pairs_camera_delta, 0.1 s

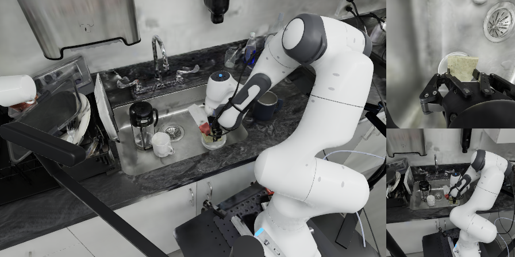R 85 29 1214, -1 66 75, -40 -69 60, 67. Camera 997, 0 -66 -75

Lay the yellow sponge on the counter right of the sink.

position x=+15 y=-71 z=-47 rotation rx=+0.6 ry=+1.5 rz=-2.5 grip=-41
